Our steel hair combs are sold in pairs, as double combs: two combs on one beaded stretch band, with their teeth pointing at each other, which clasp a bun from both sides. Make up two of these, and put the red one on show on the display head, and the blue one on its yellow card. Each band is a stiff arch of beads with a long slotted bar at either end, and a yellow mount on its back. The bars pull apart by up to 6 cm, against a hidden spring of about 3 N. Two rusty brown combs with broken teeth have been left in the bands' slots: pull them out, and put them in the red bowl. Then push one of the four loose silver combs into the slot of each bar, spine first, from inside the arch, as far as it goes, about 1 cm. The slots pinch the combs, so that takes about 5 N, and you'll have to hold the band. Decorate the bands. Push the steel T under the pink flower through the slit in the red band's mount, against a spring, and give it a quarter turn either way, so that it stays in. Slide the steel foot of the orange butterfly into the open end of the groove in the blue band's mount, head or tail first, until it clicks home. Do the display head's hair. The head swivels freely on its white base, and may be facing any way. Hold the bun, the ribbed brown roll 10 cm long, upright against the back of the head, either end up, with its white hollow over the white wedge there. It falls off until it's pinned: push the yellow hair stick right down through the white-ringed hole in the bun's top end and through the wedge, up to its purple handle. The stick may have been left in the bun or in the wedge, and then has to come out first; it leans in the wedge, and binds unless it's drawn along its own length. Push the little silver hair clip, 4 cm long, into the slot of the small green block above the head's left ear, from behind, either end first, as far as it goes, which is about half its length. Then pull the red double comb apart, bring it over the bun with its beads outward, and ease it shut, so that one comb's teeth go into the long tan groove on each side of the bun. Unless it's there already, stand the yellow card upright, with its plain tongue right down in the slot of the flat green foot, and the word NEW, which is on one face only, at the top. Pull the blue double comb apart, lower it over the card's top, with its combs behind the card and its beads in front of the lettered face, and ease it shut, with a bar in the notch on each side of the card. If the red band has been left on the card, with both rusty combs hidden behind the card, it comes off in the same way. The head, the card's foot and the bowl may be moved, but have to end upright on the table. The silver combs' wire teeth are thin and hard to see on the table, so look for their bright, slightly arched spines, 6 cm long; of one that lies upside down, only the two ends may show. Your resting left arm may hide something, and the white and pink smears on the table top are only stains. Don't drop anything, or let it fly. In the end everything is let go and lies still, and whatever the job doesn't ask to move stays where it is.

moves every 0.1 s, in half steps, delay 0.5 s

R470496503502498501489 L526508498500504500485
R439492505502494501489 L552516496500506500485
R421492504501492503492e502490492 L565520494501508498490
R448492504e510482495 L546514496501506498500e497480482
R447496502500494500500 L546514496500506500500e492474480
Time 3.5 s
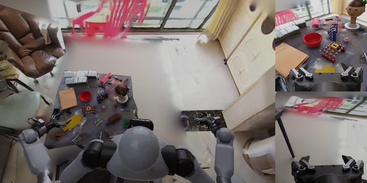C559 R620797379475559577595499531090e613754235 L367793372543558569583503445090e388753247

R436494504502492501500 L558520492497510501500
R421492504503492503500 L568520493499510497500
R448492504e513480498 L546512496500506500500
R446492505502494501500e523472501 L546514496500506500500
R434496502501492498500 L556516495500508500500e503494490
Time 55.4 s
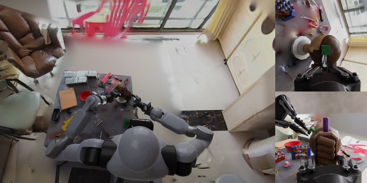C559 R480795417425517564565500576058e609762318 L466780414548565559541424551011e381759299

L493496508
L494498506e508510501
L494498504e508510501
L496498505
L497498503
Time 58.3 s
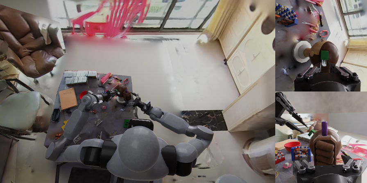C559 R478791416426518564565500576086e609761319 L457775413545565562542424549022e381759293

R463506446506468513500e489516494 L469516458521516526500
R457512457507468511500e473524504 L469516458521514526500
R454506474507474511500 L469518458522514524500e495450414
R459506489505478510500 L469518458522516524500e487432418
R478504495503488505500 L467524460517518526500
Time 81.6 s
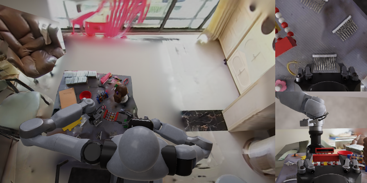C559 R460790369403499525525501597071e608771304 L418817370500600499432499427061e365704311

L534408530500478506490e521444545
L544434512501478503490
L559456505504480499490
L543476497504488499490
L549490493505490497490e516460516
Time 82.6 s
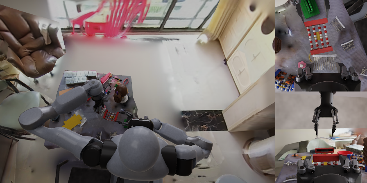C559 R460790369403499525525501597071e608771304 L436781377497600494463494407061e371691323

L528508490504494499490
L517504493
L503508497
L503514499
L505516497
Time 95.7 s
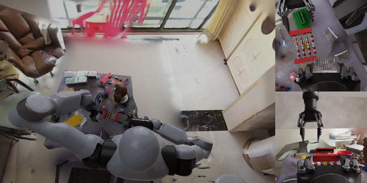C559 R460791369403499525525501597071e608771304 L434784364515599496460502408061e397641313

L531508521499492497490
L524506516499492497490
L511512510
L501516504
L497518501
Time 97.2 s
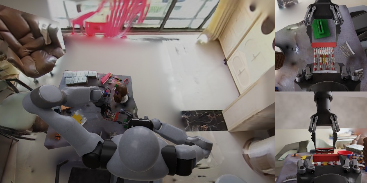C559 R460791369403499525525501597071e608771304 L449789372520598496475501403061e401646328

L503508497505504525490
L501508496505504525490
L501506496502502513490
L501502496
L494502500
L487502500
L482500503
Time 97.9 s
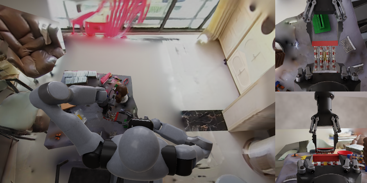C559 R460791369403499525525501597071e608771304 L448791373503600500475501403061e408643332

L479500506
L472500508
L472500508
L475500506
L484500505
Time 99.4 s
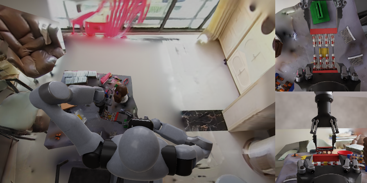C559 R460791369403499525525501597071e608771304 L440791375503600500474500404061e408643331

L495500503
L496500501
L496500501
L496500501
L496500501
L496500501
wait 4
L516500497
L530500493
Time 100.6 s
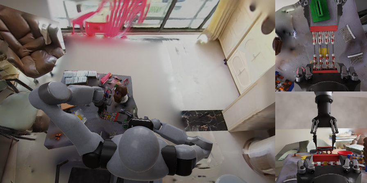C559 R460791369403499525525501597071e608771304 L439791375502600500474500403061e408643331

L542500488
L542500488
L528500492500500500515
L514500496500500500515
L507500498500500500512
L508502496
L508502494
L508502494
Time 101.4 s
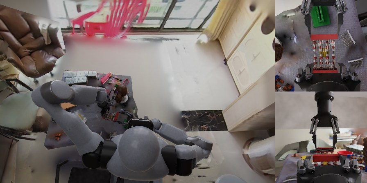C559 R460790369403499525525501597071e608771304 L445791374501600500475501403063e410642333

L508500496
L507474498499502497500
L505446497
L495458515498516499500
L487486527497530501500
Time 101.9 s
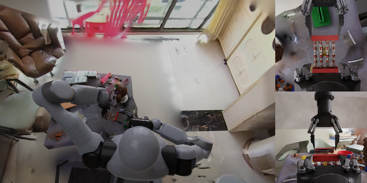C559 R460790369403499525525501597071e608771304 L445791374501600501475501403075e411642333

L477504537497534503500
L477510537494536504500
L476520541497538503460
L477526545497538501460
L478536548498536499464
L477544551501536498483
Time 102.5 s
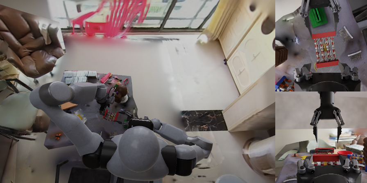C559 R460790369403499525525501597071e608771304 L442784378500600499457498410075e412640331

L489530528499522497493
L491532527499518496500
L488538536501524496500
L487540534501522496500
L498522518499512496500
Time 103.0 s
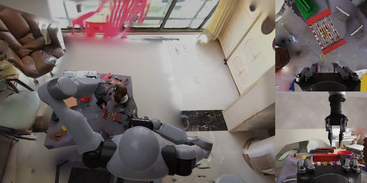C559 R460790369403499525525501597071e608771304 L435792390497600498428496430030e413646339

L500518513499510497500
L501520517501512498500
L499520515501512496500
L500516513499510496500
L501514509499508497500
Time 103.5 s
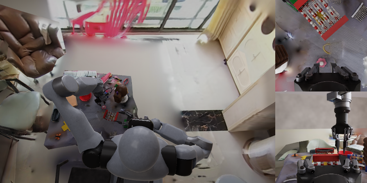C559 R460790369403499525525501597071e608771304 L431799398498600499418498443028e412653346

L503512509501506498500
L504512506499506497500
L503510505499506497500
L502510507499506497500
L504508506
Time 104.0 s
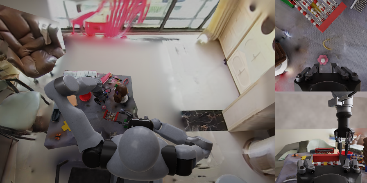C559 R460790369403499525525501597071e608771304 L429803402499600501413500451028e411657349

L506506502
L507502498
L508502496
L508502496
L508500496
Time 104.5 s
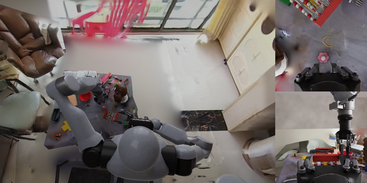C559 R460790369403499525525501597071e608771304 L428806404500600500411500455028e411659351

L508500496
L508502496
L508502496
L508500496
L508500496
L508502496
L508502496
L508500496
R501500503490502505490 L508524496
R501500504484502510490 L508544496
R499502502484502510490 L507548492498502499500
R499498504487502508490 L508536494
R500498500492500504490 L509522497
R499498502489502507490 L507518498
R501498504484502510490 L507518498
R499500502485502508490 L508518496
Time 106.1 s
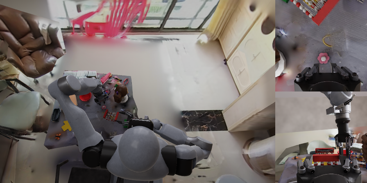C559 R460791370404497527526511596071e607771303 L428812404500600501411500455028e412663353

R499498504487502506490 L509516499
R498498499492500506490 L509510499
R499498502484502511490 L507510498
R502498507472504516490 L509512499
R500500506467504518490 L508508496501502498478
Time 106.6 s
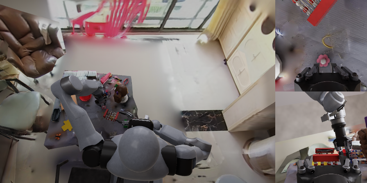C559 R461791371404495529527523593071e606773301 L428817404500600500410500455028e412666356

R501498509468504519490e482522473 L509504499501502498478
R499500504482502511490e486516479 L508502496499500497486
L508500496499500497492
L508500496499500497492
L508502496498500499492
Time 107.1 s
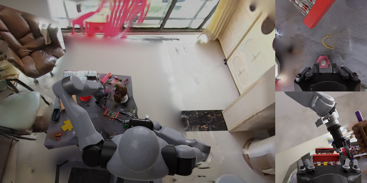C559 R461790372406490533526545586071e605775299 L428819404500600501410500456020e413668357

L508502496
L508500496
L508500496
L508502496
L508502496
L508500496
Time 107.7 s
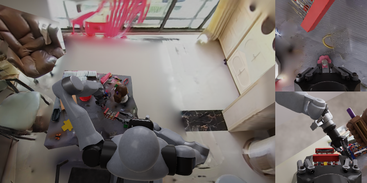C559 R461791373407489535525552582071e603777296 L428819404500600501410500456014e412668357

L508500496
L508500496
L508502496
R501500503487502506490 L508502496
R502500507472504514490 L505500497
R502502507469504517490 L506470496499498497490
R502502507472504516490 L506442494499496496490
R503504505482502509490 L504448499
R503502505480502510490 L503468490501488490490
R503502509470504515490 L504478482500478481490
R502504507467504517490e481516468 L501484479501472477490
R502502507469504517490e482516467 L502488480502470475490
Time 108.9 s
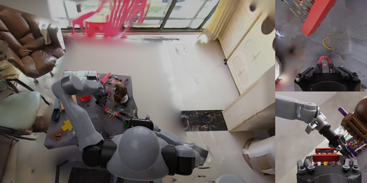C559 R461790374410486540519571568071e601779293 L429814404501600501411501455014e411666354

R503498509469506517490 L503490478502470475490
R501500509467506517490 L503490478502470475490
R502500507467504517490 L505490478502470475490
R502500507469504517490 L502490480502468475490
R501498509469504517490 L504490480502468475490
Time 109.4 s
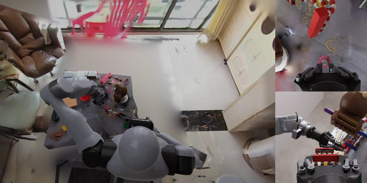C559 R462791376413485546510588547071e598782288 L429808400516599504422515439014e401662345

R500500506469504517490 L505490478502470475490
R502498507469504517490e479512468 L505488478502470475490
R500500506467504517490e477512467 L502488480502470475490
R502498507467506518490 L504490480502470475490
R502498507469504517490 L504490480502468475490
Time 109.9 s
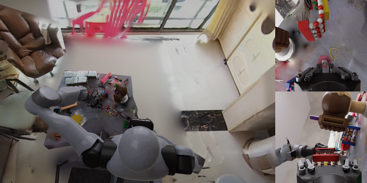C559 R463791378417487555496598518071e594784282 L428806396534593513448531420014e387665332

R501498504469504517490 L505486478500468475490
R502496507469504517490 L505484478500470475490
R500498506469504517490 L509482478499470477490
R501498509469504517490 L512480477497470476490
R502498507469504517490 L514474475497470476490
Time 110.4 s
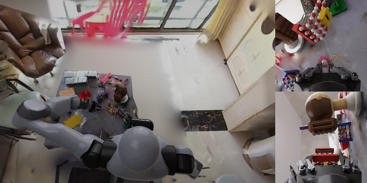C559 R463791381422491562480597488071e589787275 L428803391548584527480540411014e377668318

R502498507469504517490 L513472475495470477490
R501496504482502509490e483504482 L518468472493470477490
R500494500e490502491 L519466475493470477490
L524462472490472478490
L526458473490472478490
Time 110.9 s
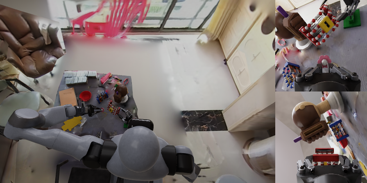C559 R464792383425498566464585462071e586788271 L429798386555573541515540410014e374667308

L528454473490472478490
L528454471489470477490
L530452472489470477490
L530454472488474479490e516470457
L521470480494484487490e505486459
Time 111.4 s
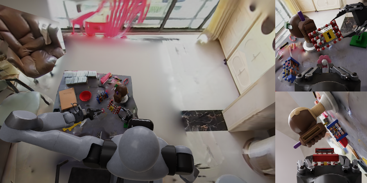C559 R464791384426500567460580456071e583789268 L434789380556565552546527416014e377660303

L523478493496486488490
L526482498494482487490
L522486497497490491490
L518498504e487516489
L513506511e481524494
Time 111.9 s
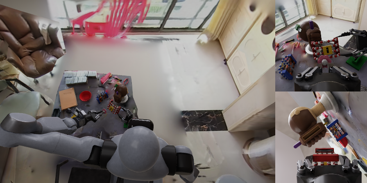C559 R464791384426500567460580456071e583789268 L439779374553561559568510428014e382652297

L515506513501498498490
Re508498509 L511504512
Re508498509 L511504510
L510506509
R501498504 L509506511
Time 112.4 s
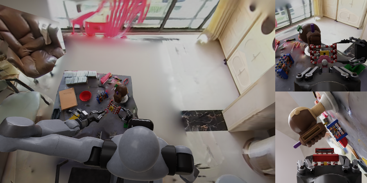C559 R464791384426500567460580456071e583789268 L443778374552560561574503433014e380653293

R501498504 L508504509499498497490
L504500506
hold
hold
hold
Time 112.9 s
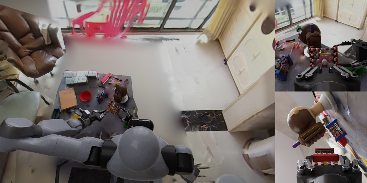C559 R464791383426500567461580456071e584788269 L446780377552560561575503434014e378657294

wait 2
L503502503501502503490
L507504504501504503490
L506504506499504502490
L504504506499504502490
L506504508
L508508507
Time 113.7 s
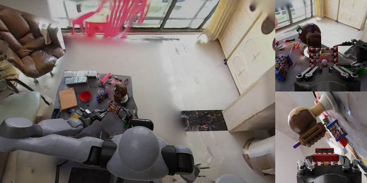C559 R464791383426500567461580456071e584788269 L446780378552560561575502434014e377659295

L504504506
L503504505
L504508508
L504506506
hold
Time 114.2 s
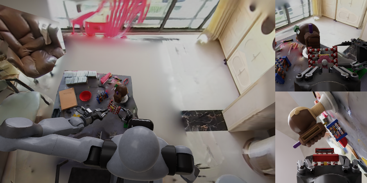C559 R464791383426500567460580456071e584788269 L448781379553560560573503432014e375661296

hold
hold
L500500500509510511490
L499500502518520523490
L498498499519522525490
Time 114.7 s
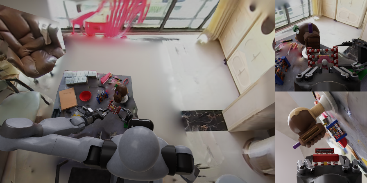C559 R464792384426501567461580456071e584788269 L449782380553560560573503432014e374663297

L498498499520520523490
L500500500520520523490
L500500500518522523490
L500500500518522523490
L497500501519520525490
L498500499519520525490
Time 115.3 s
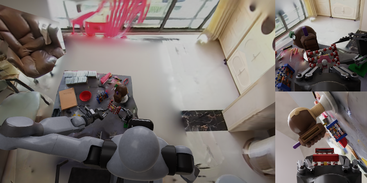C559 R464792384426501567460580456071e584788269 L449782381552561560560525424014e375662298

L500500500520522523490
L500500500520522523490
L500500500520522523490
L498500499519522525490
L498500499517520525490
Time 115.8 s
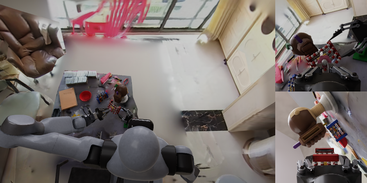C559 R464791384426500567460580456071e584788269 L449782381550561561535550421014e376661299

L501500498518520523490
L500500500520522523490
L500500500520522523490
L500500500520522523490
L501500498519520525490
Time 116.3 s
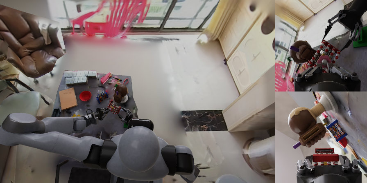C559 R464791384426500567460580456071e584788269 L449782381549561562506569428014e377660301

L501500498519520525490
L501500498518522523490
L500500500518522523490
L498500499510512514490
hold
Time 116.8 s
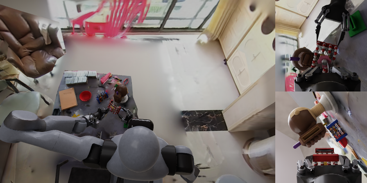C559 R464791384426501567460580456071e584788269 L449782381548560564476579444014e378658304

hold
hold
hold
hold
hold
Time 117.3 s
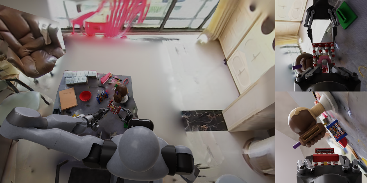C559 R464791384426500567460580456071e584788269 L449782381548560564457580458014e380657306

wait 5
L500500500500500500514
L502500501500500500514
L502500501500500500511
hold
hold
hold
hold
R501500509513494494490 L488492492503500497500
R503500518524486485490 L476482484507500492500
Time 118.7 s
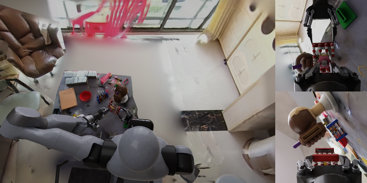C559 R464791383426500567460580456071e585788271 L449782381548560564457580458027e380657306

R506504525528484480490 L470498501516502484540
R510506527530484480490 L470518522524502478540
R508508526530484480490 L467534529525500476540
R510510528528484480490 L467534531525502476530
R510506528528484480490 L469532532525502475518
R512506529530486480490 L466532533525500475508
R510506528530486480490 L468530534525502475500
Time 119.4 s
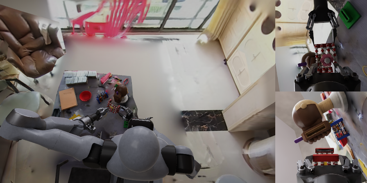C559 R463790386418496557474592469071e589787279 L446780381556545569467589469057e376664304

R510508527527486482490 L468528534525502476500
R510504522516492489490 L475520525517500487500
R508506513504498495490 L489510526508498496500
R503506503 L504500527505500497500
R505506504e517488514 L510500522
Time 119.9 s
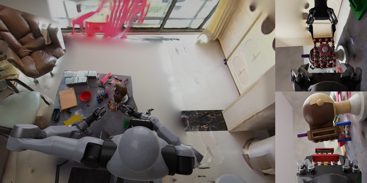C559 R464790391410498543494600493071e593784292 L441787388566513574490599491087e364695299

R507506504e518486516 L507502517503500499500
R507506504 L506498515505500497500
R504504506 L504500514
R506502506 L504502514
R506502506 L504500514503500499500
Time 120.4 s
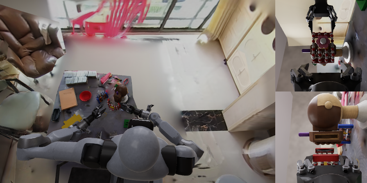C559 R464790393408499539498600499071e595782298 L440790394567503574498600499087e363714294

R506502506e511490510 L505500510
R506502506e511490510 L500500506
R504504506
R505502504
R506502506
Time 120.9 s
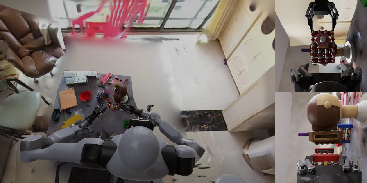C559 R464790393408499538499600499071e596780300 L441790397567499574499600501087e363719293

R506502506
R506502506
R506502506
R506502506
R504502506
R503502503
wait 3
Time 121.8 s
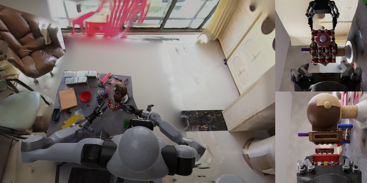C559 R465791393408499539499600499071e597779301 L441790398567499574500600502087e364721293

L514498515
L526496530
L525494527
L517494518
L511498512
Re508492509 L508498509
Re508492509 L505500504500500500468
